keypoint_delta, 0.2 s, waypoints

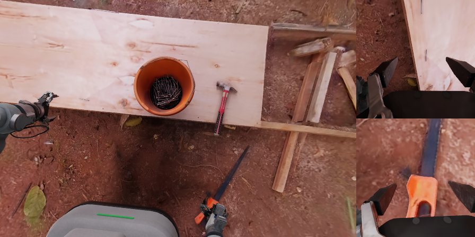R 186 1263 -350, 13 93 35, 94 0 -35, 96. L -518 1027 119, 6 97 23, 24 -24 94, 91. Camera 1166, 0 100 7, 100 0 0

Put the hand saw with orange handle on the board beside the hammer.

R501503498539501485463500514 L500500500499501496501499504
